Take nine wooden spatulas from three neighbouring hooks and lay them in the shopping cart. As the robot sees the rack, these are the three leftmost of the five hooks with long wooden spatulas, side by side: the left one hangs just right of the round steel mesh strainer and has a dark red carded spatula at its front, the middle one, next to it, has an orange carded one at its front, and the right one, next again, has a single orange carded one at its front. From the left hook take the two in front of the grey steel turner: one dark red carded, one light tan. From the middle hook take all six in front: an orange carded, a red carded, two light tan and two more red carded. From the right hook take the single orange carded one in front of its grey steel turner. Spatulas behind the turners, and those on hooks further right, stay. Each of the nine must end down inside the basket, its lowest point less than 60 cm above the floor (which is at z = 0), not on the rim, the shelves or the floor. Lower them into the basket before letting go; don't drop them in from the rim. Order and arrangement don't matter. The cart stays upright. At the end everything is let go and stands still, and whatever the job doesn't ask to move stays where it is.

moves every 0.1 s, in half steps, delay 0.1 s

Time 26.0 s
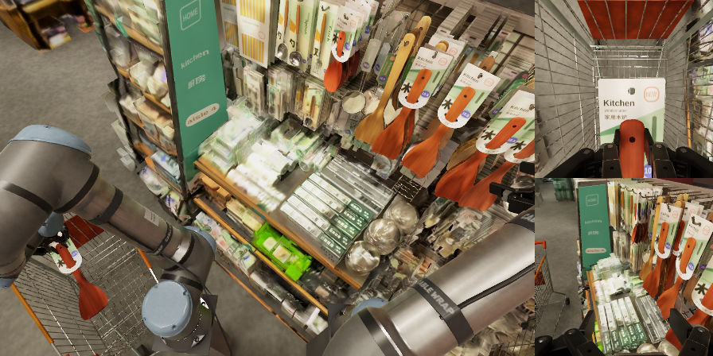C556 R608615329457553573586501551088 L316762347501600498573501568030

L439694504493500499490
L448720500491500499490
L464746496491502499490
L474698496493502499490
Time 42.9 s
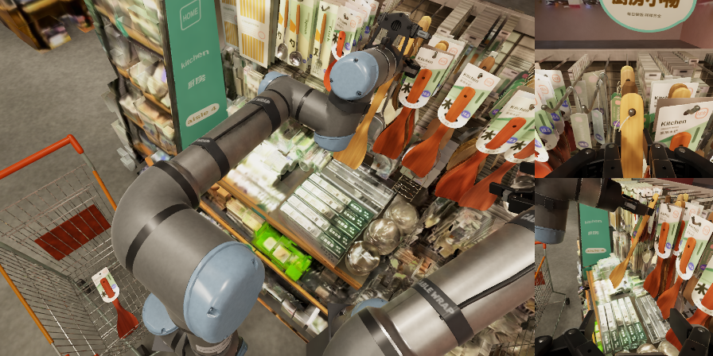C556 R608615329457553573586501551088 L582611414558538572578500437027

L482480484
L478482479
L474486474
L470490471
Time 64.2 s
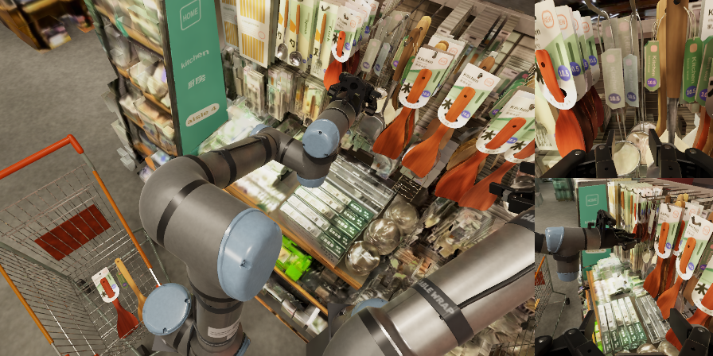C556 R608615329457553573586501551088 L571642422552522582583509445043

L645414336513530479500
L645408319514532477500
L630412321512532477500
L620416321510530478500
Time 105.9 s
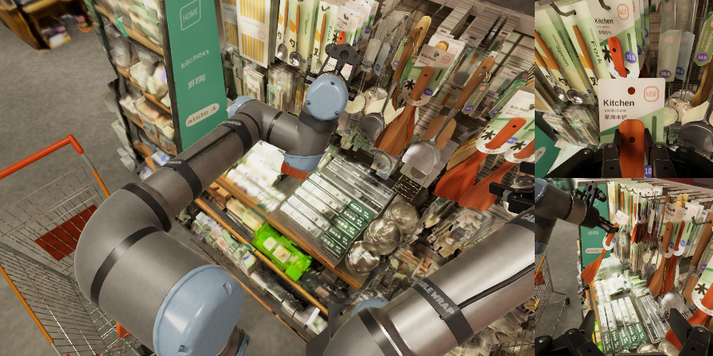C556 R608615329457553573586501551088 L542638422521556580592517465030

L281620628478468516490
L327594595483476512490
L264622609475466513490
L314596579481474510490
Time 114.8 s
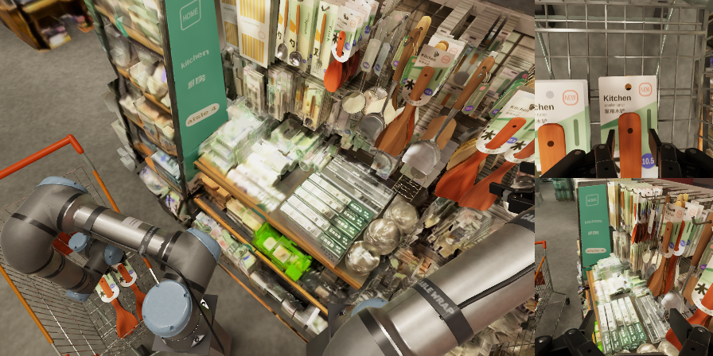C556 R608615329457553573586501551088 L329853359511599498574493567044

L487460501
L475414502501500502500
L464358502502500504500
L459302500502500506500
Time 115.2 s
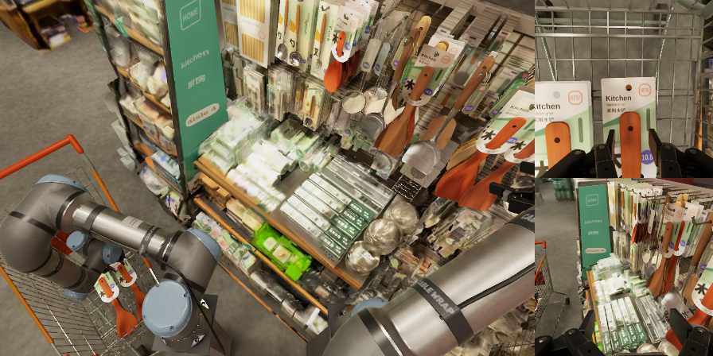C556 R608615329457553573586501551088 L328848359511599499574493567044

L463252494503500507500
L473296494502500506500
L486272487503500507500
L504254479501500508500
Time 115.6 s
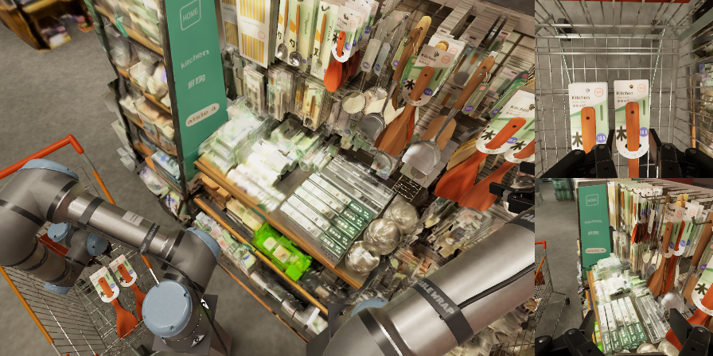C556 R608615329457553573586501551088 L323823359508600500574494567044

L524226470502500510500
L526280474501500508500
L545278468501500508500
L564284462503500507500
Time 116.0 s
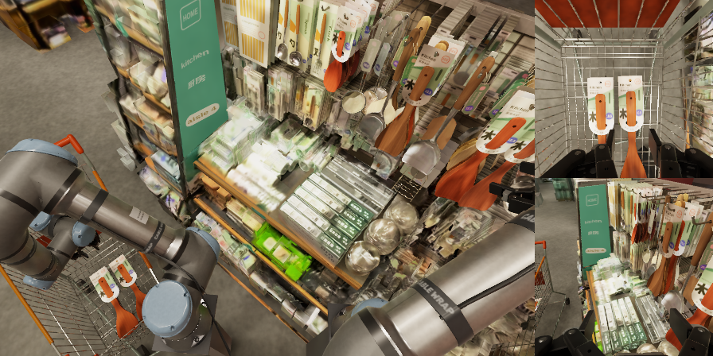C556 R608615329457553573586501551088 L324794357504600501574497567044

L582284457503500507500
L593296454504500509500
L596322455503500507500
L588360461503500507500
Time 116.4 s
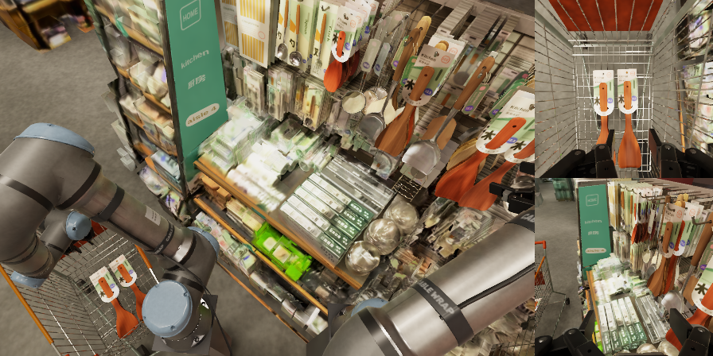C556 R608615329457553573586501551088 L333768352500600502574498567044

L570400470
L548438480
L529466487
L516484491
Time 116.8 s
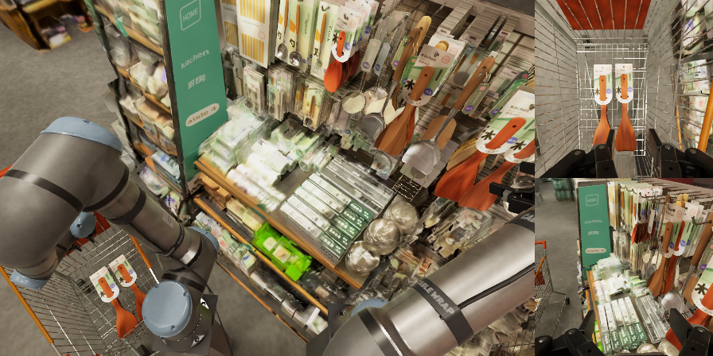C556 R608615329457553573586501551088 L341754349498600503574500567044

L507494495
L503498497
hold
hold
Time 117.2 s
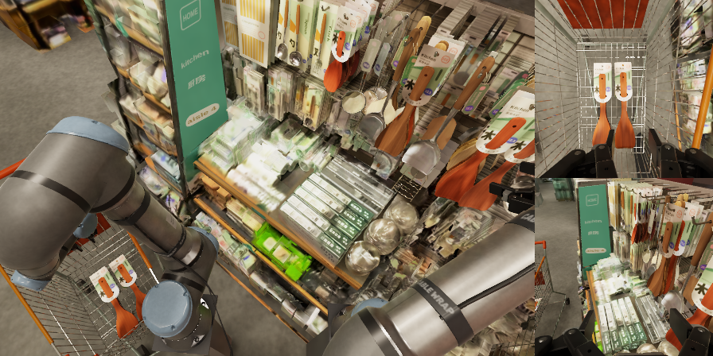C556 R608615329457553573586501551088 L343752348498600503574500567044

L496504502
L496504502
L496504502
hold
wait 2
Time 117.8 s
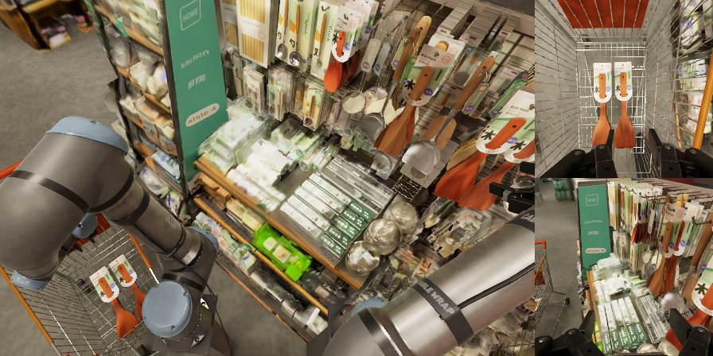C556 R608615329457553573586501551088 L343752348498600503574500567044

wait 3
L502496506
L502492519500504504500
L501486543501508508500
L502476575502514514500
L503464610504520520500
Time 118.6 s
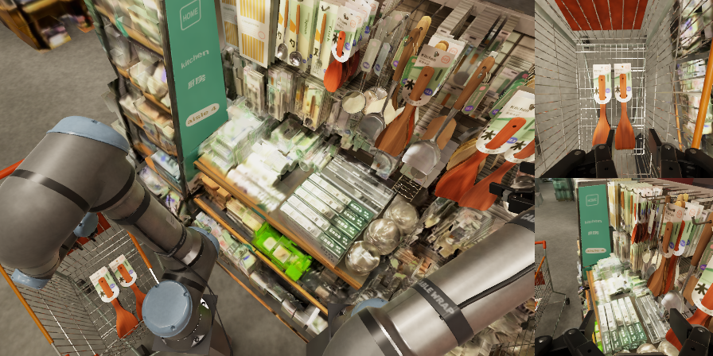C556 R608615329457553573586501551088 L343752350497600503575500566044

L510452646506526525500
L523438682511532530500
L543424714515538535500
L570410746520542537500
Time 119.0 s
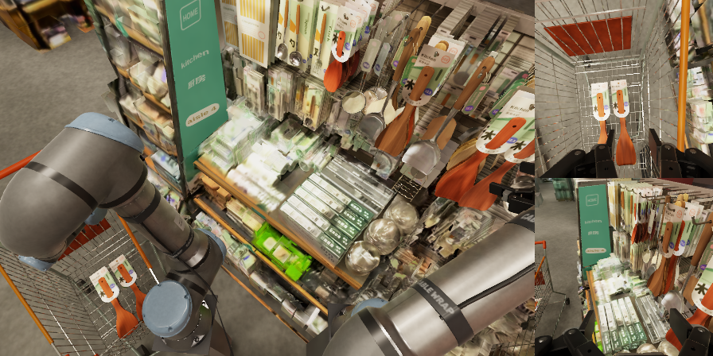C556 R608615329457553573586501551088 L344747366487599506581507558044

L562426697517534530500
L590414716521536530500
L624402734527540532500
L606418688522532526500
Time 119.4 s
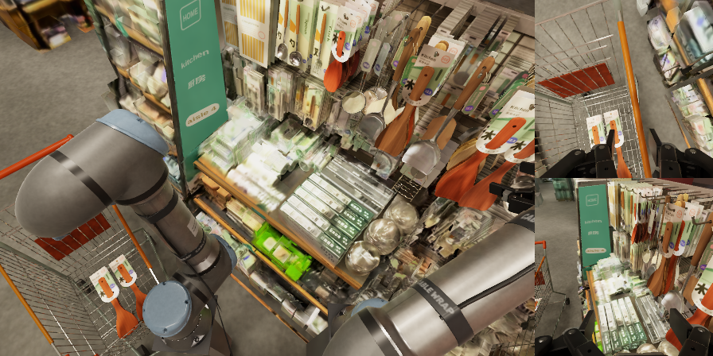C556 R608615329457553573586501551088 L352737392476596517588514545044

L648400715530538529500
L617424657522528521500
L666402686529536522500
L633422639522528517500
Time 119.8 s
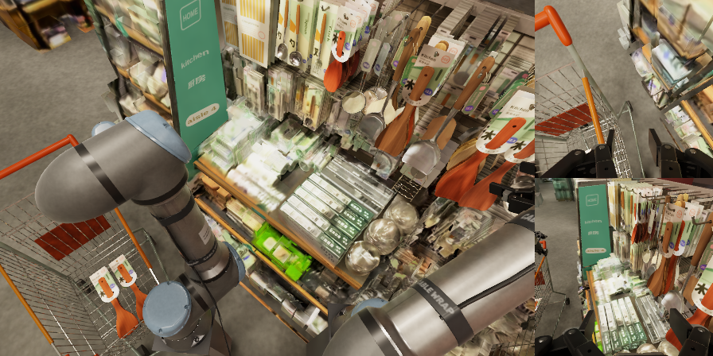C556 R608615329457553573586501551088 L366727416469590531592520534044

L692396670532536519500
L655418630525528513500
L721390656534536514500
L676414617528528510500
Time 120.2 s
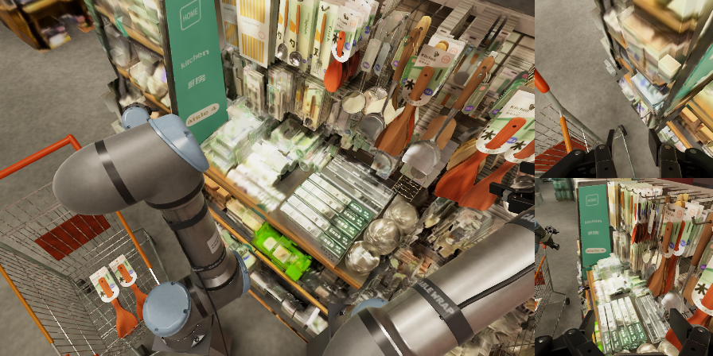C556 R608615329457553573586501551088 L383718433467584543594524525044

L748384634537538510500
L696408597529528507500
L769378607540538507500
L713404577530530505500
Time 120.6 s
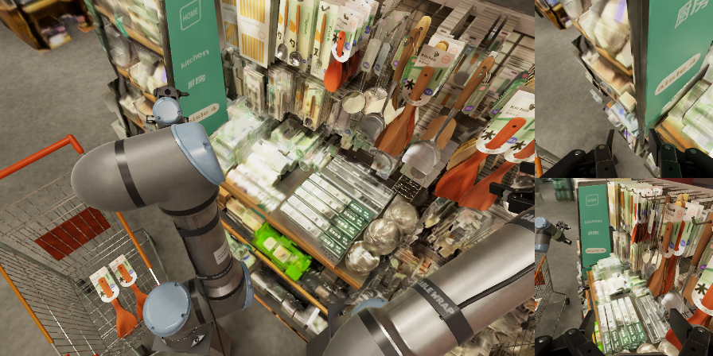C556 R608615329457553573586501551088 L411705451471575559596526514044

L787374576540538502500
L724402552530530500500
L798372543540538496500
L733400527531530496500
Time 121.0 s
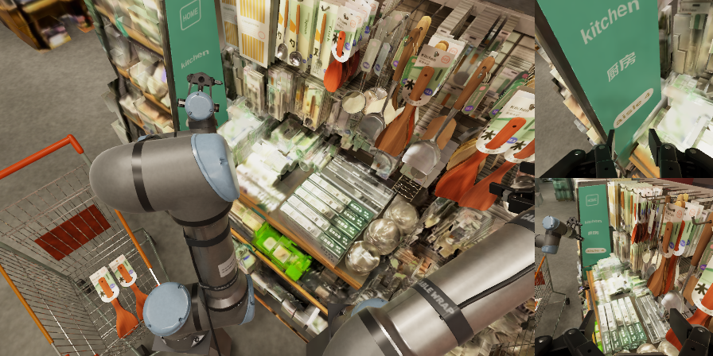C556 R608615329457553573586501551088 L441692460479565573597526504044

L803370508540540492500
L734400498530530494500
L800372475538538488500
L730400474528530490500
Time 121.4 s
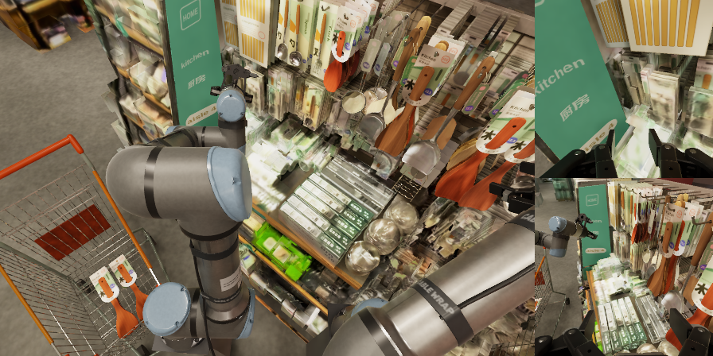C556 R608615329457553573586501551088 L473678462492554584597523494044

L789374443535538485500
L722402449528530488500
L774378414532538482500
L709404429524528485500
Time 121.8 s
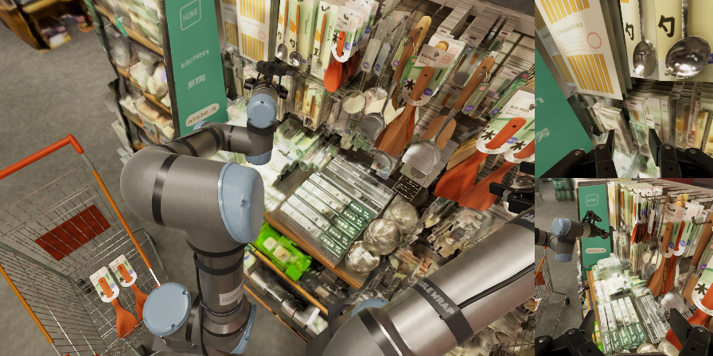C556 R608615329457553573586501551088 L504665458507542590596520483044

L754382392528536479500
L693408412522528484500
L731388374526534478500
L672414399521526482500
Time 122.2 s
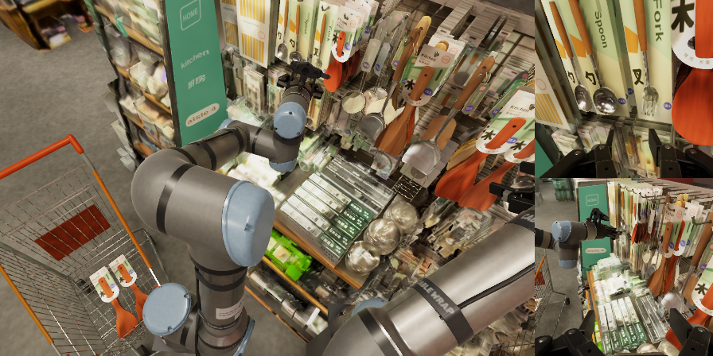C556 R608615329457553573586501551088 L532653447522531592595516472044

L703396364523532477500
L718386333523538473500
L675406360518530477500
L681400338520534474500
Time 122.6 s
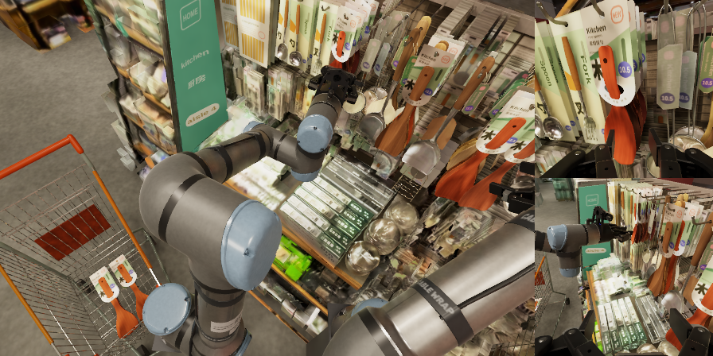C556 R608615329457553573586501551088 L556641432537520591591510461044

L669400330518532475500
L629422365514526481500
L621424360513526479500
L605430368511524480500
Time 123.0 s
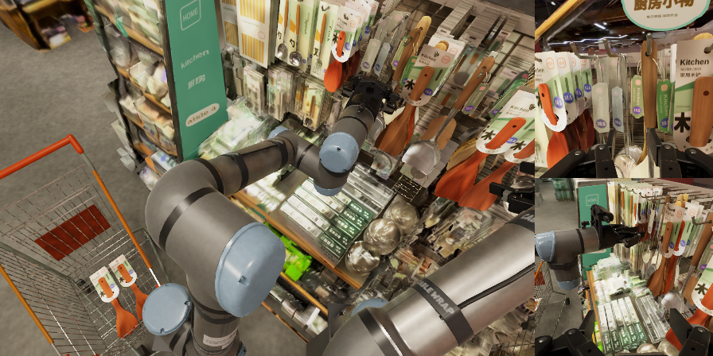C556 R608615329457553573586501551088 L576630414550509586586505450044

L592436378510522483500
L570448403507516486500
L546464435505510491500
L527478460502506495500
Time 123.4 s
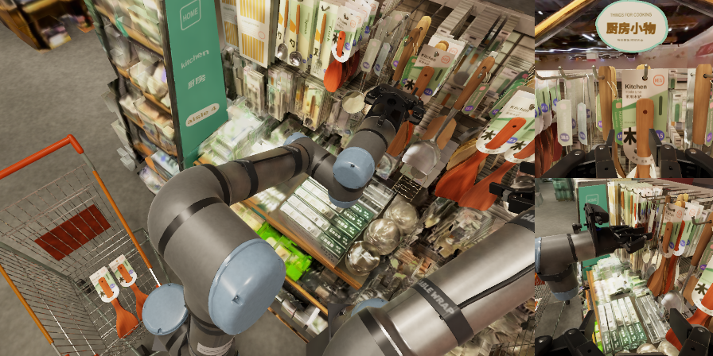C556 R608615329457553573586501551088 L588623399558502582582501442044

L513488479
L506492489
L502494495
L501496497
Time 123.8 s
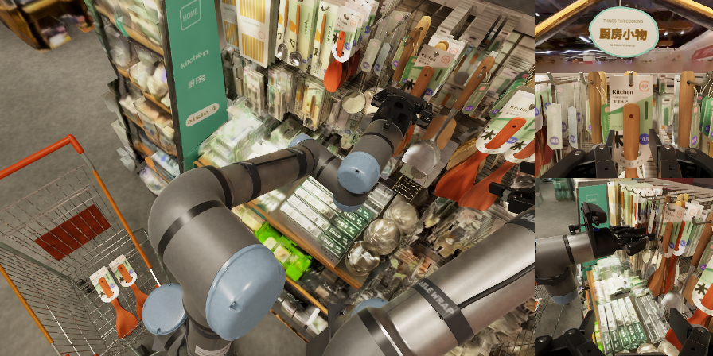C556 R608615329457553573586501551088 L590621396559501581581500441044

hold
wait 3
L514500518
L547498558
L575500599502502499500
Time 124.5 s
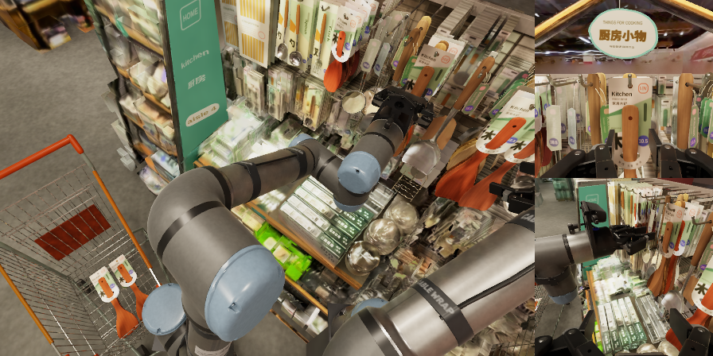C556 R608615329457553573586501551088 L591620396559500580580500441044

L582504611
L565506592
L544506562
L524506536
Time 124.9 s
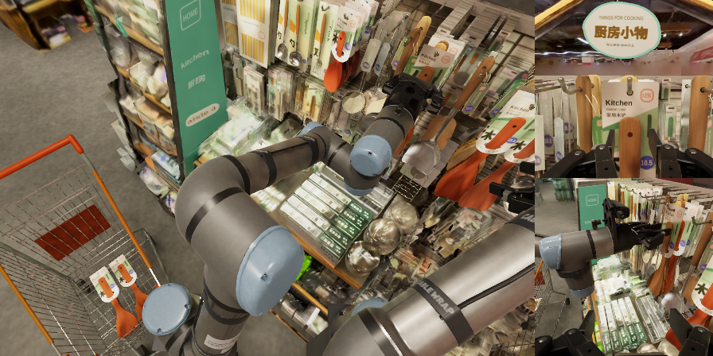C556 R608615329457553573586501551088 L599620407560499580580500440044

L510506519
L505506511
L501506508
L501506506
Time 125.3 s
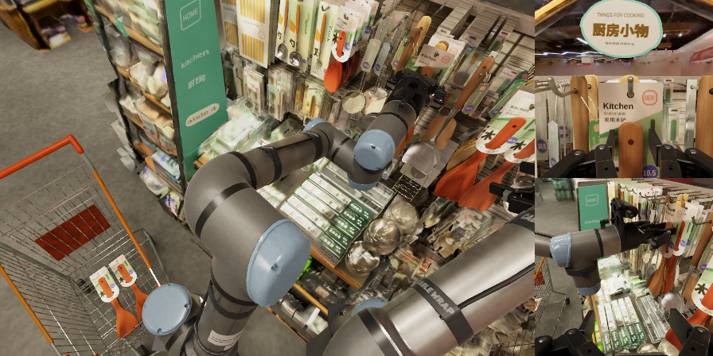C556 R608615329457553573586501551088 L602620410560499580580500440044

L499504503
hold
hold
hold
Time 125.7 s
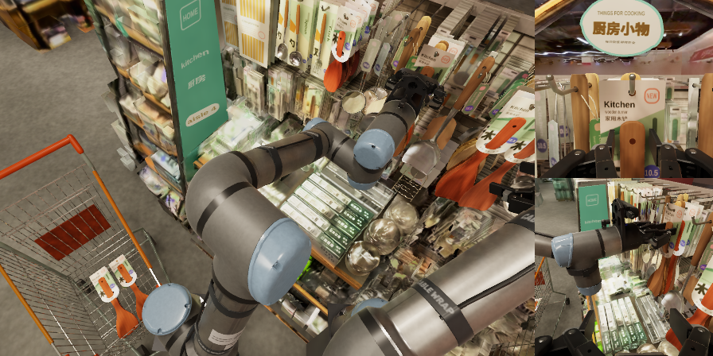C556 R608615329457553573586501551088 L602620411560500580580500440044

hold
hold
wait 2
L499496498
hold
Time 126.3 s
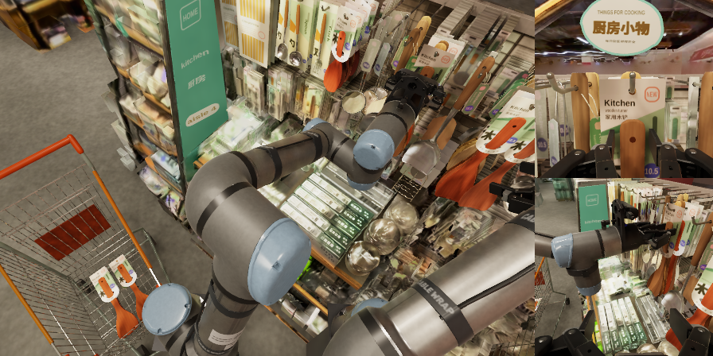C556 R608615329457553573586501551088 L601621410560500580580500440044

hold
hold
L503500501501500502460
L503500501501500502460
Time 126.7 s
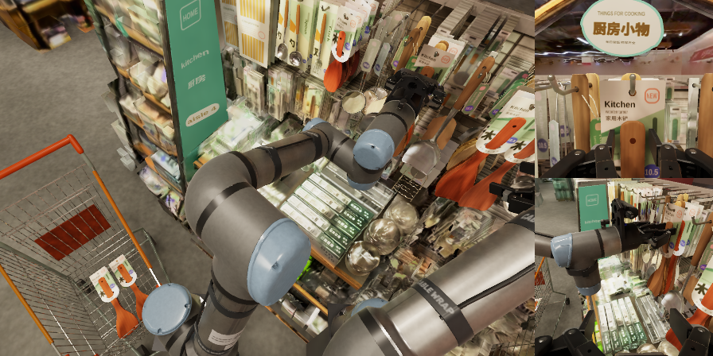C556 R608615329457553573586501551088 L601620410560500580580500440044

L503500501501500502460
hold
L500502500500500500470
L500502500500500500470
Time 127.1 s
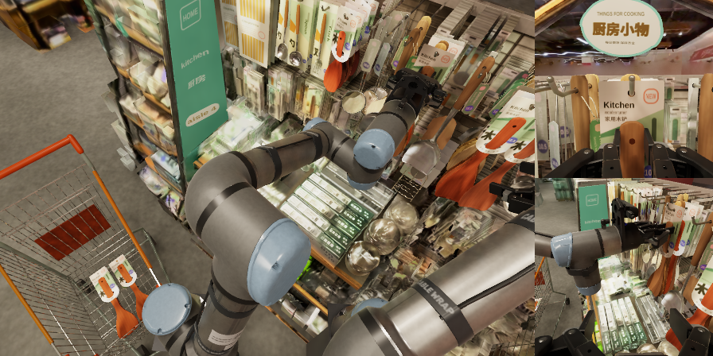C556 R608615329457553573586501551088 L601620410560500580580501440030

L500502500500500500470
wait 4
L496496495495500504490
L492490491491500508490
L487490486484500513490
L483490481478500516490
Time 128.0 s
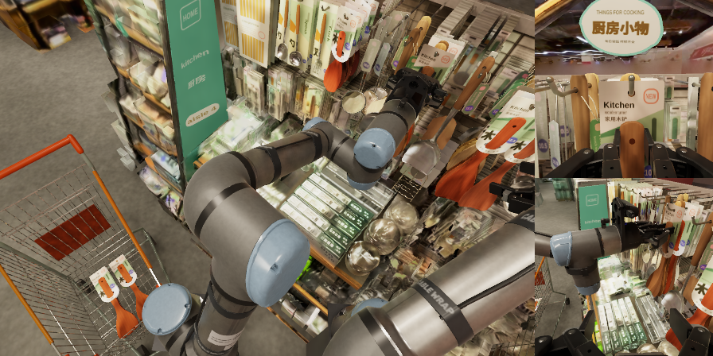C556 R608615329457553573586501551088 L601620410560502580580501440030

L482488479477500518490
L482490477476502519490
L481492476474502520490
L479492476474502520490
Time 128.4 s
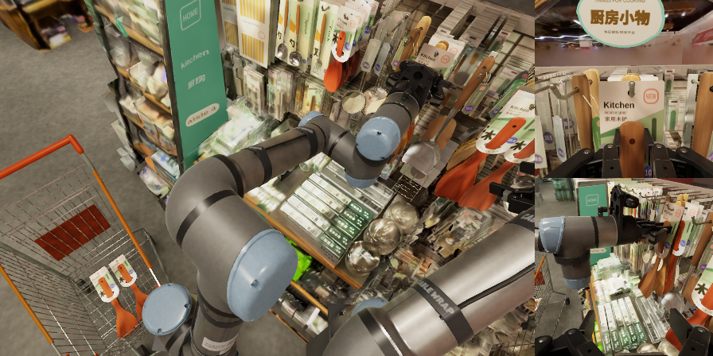C556 R608615329457553573586501551088 L599619408560513579580502440030

L479494476474502522490
L478492479474502522490
L478488479477500518490
L478486479477500518490
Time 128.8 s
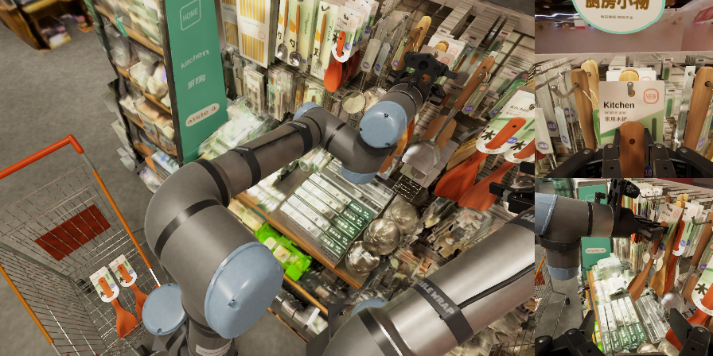C556 R608615329457553573586501551088 L597619405559527576579502439030

L479482481482500514490
L481478480486500513490
L481474482489500509490
L482472484492500506490
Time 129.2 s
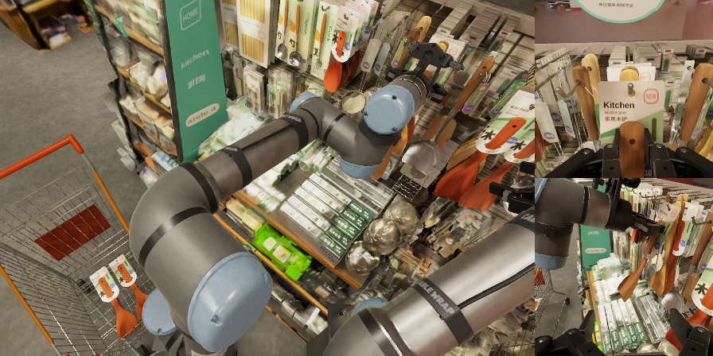C556 R608615329457553573586501551088 L595618402556537574579503438030

L481472482495500504490
L481472480
L477476477
L475478472
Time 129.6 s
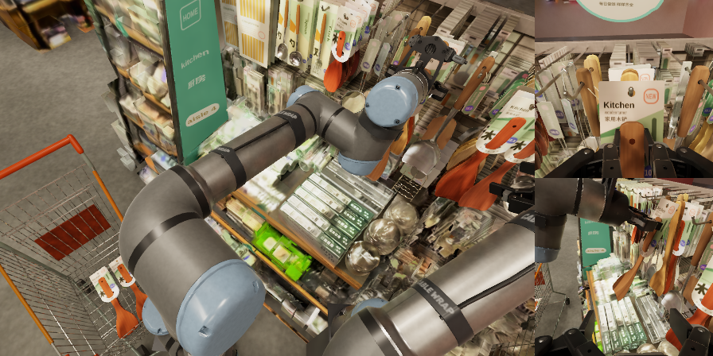C556 R608615329457553573586501551088 L593615400556541573579503438030

L471486467
L469488463
L468492461
L468494459
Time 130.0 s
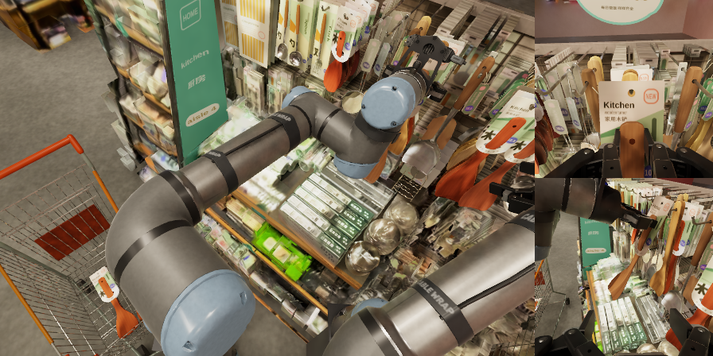C556 R608615329457553573586501551088 L590614397555541573579503438030

L468494459
L468494461
L474494470
L475496472
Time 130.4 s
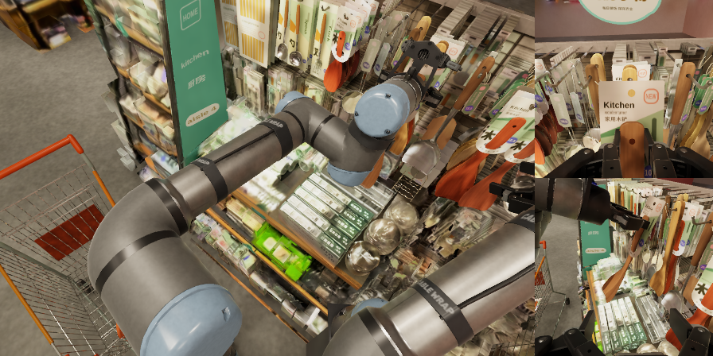C556 R608615329457553573586501551088 L587613392555541572579503438030

L477496473
L478496474
L479496476
L482494477
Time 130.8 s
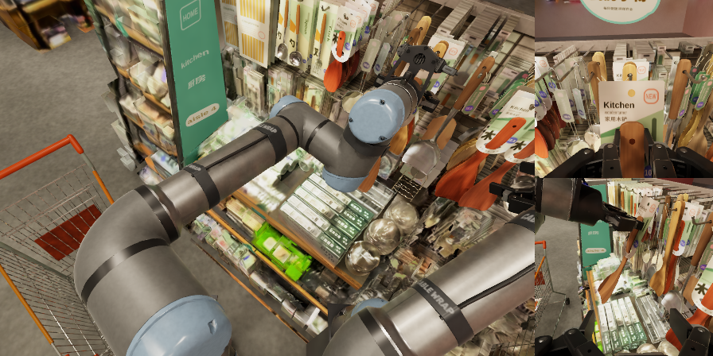C556 R608615329457553573586501551088 L584613389555541572579503438030

L482494477
L482494479
L483496481
L486496482
